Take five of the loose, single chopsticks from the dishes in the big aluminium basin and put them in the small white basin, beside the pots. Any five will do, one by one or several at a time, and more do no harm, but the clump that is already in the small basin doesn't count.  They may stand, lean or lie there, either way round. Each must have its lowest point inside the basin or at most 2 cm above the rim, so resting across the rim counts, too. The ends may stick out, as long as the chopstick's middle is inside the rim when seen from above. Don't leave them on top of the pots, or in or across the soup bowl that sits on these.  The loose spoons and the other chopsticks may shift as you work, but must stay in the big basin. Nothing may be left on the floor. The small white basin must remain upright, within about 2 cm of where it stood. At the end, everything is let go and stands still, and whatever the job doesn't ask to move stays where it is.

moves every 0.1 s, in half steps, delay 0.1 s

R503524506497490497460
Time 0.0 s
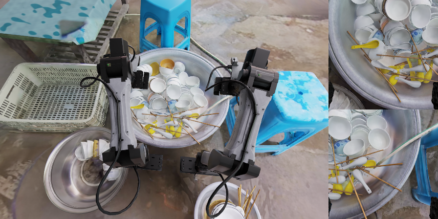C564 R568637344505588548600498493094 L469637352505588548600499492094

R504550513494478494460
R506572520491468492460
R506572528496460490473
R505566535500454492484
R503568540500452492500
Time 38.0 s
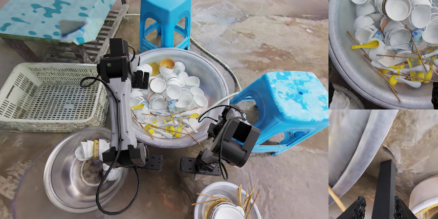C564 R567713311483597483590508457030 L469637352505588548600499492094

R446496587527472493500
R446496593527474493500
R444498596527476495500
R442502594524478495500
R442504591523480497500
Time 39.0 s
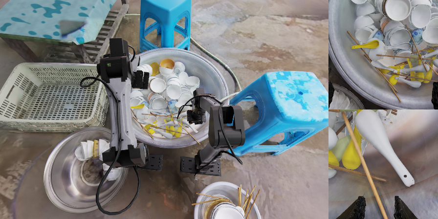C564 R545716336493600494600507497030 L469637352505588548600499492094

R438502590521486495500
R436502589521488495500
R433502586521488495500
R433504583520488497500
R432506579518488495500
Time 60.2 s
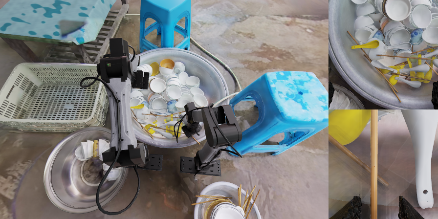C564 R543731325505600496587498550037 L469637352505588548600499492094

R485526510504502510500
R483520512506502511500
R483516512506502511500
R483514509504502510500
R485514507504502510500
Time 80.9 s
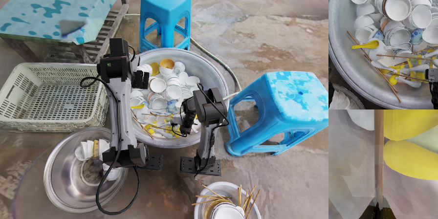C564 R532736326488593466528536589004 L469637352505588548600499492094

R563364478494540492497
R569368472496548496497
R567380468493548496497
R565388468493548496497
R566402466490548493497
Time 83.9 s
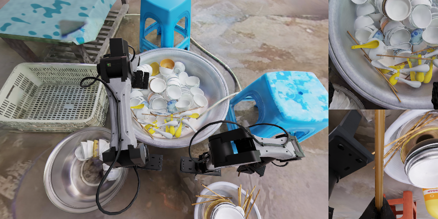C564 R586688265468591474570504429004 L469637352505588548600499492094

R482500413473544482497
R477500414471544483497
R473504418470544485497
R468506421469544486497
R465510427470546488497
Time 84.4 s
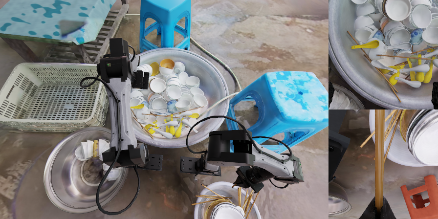C564 R580691251462589476544495410004 L469637352505588548600499492094

R464514428469546489497
R465522433469546489497
R466530437472546489497
R469544445476544490497
R472556451482544493497
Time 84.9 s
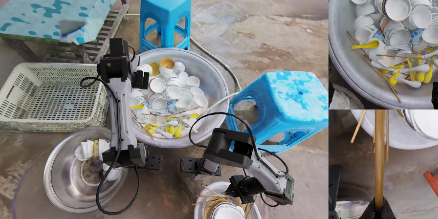C564 R571696243456588481516487402004 L469637352505588548600499492094

R480570461487536496497
R490574468491528497497
R500576475493518496497
R508574477493514493497
R510576481494512492497
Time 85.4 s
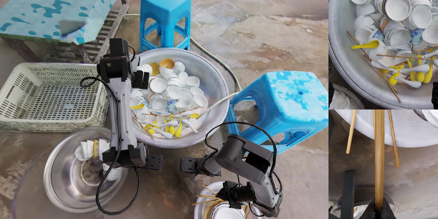C564 R564711240449586493493487401004 L469637352505588548600499492094

R510576484496510493497
R507574487497508494497
R504568490499506496497
R504558490496504496497
R507538487494504494497
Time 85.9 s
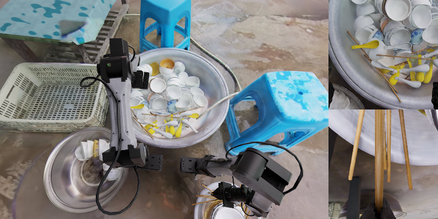C564 R563724241447584499489492401004 L469637352505588548600499492094

R505532486493502493497
R505528486494502494497
R500528489494502497497
R498524490
R500522489494502497497
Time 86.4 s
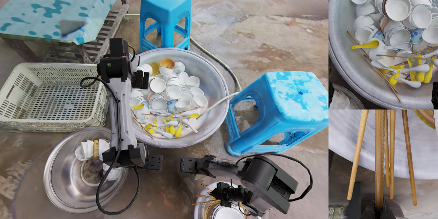C564 R563731241447585500488493401004 L469637352505588548600499492094

R500520489
R500520489
R498518490496502499497
R498512490
R498508490
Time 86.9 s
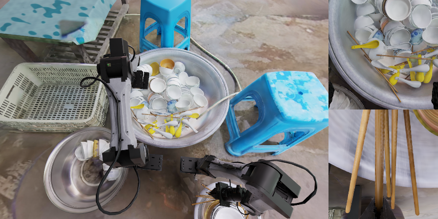C564 R563735241447585500488493401004 L469637352505588548600499492094

R500502489
R500502492
R498500490
R498500490
R498500493
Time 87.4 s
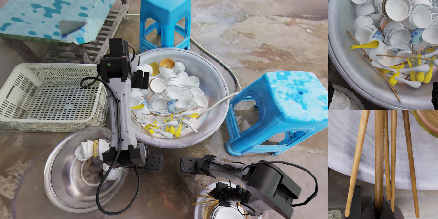C564 R563736240447585500487492401004 L469637352505588548600499492094

R500500494
R499498496
R499498496
R497498497
R499498496
R499498496
R499498496
R500498497
hold
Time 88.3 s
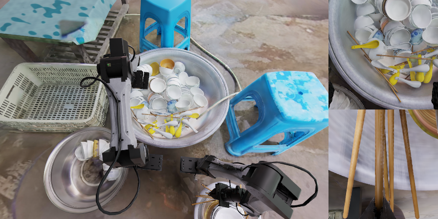C564 R563736240447585500487492401004 L469637352505588548600499492094

hold
hold
R501498499500500500514
R501498499500500500514
R501500499500500500511
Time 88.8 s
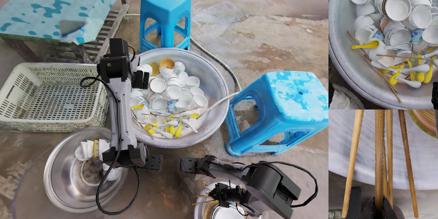C564 R563736240447585499487491401011 L469637352505588548600499492094

hold
hold
hold
hold
hold
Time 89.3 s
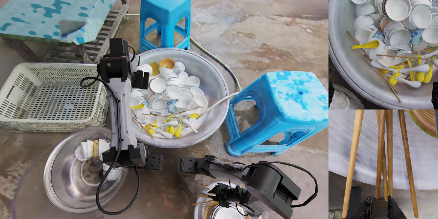C564 R563736240447585499487491401017 L469637352505588548600499492094

R506470500500500497500
R510442501500500494500
R516404504500500483500
R516382510501502476500
R513374521505502469500
R510376532511502463500
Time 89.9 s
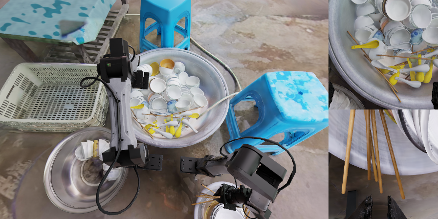C564 R567722237458590492485485402017 L469637352505588548600499492094

R508386541515500462515
R508394544515498459515
R511404544515494456507
R515408542513494452500
R516440535515492464500
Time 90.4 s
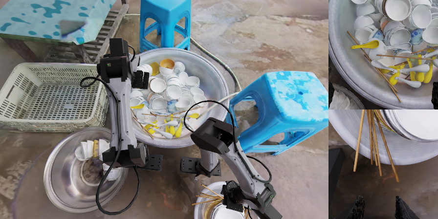C564 R568701238481598489480485403032 L469637352505588548600499492094

R517468528514490477500
R517492522514490488500
R519494515510494490500
R519494510507496490500
R518494507507496490500
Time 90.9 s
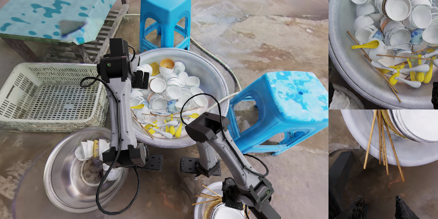C564 R568694242492599493479492403032 L469637352505588548600499492094

R516494504503496491500
R511496500503498494500
R506498500
R504498499
hold
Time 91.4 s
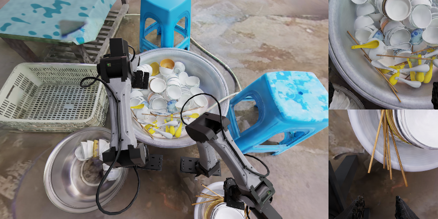C564 R570693242496600495481495402032 L469637352505588548600499492094

hold
hold
hold
hold
hold
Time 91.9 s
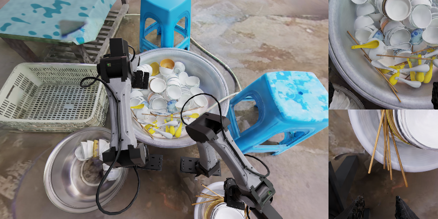C564 R570693242497600496481495402032 L469637352505588548600499492094

hold
hold
hold
hold
hold
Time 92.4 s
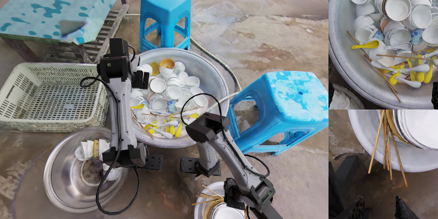C564 R570693242497600496481495402032 L469637352505588548600499492094

hold
hold
hold
hold
hold
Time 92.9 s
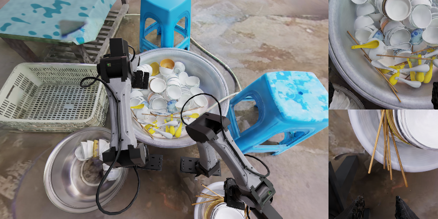C564 R570693242497600496481495402032 L469637352505588548600499492094

done
